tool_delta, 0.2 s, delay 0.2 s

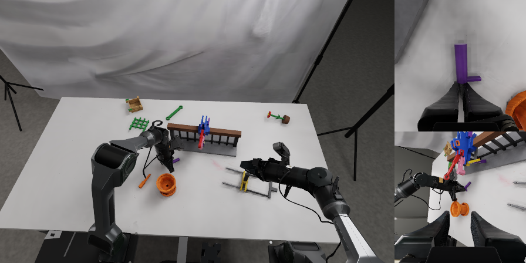R 164 667 324, -73 51 46, 59 81 3, 30. L -136 896 448, 4 100 -5, 46 -6 -89, 6. Camera 910, 0 82 57, 100 0 0

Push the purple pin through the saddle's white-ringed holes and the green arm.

R500500500500500500501 L518504413518516512494
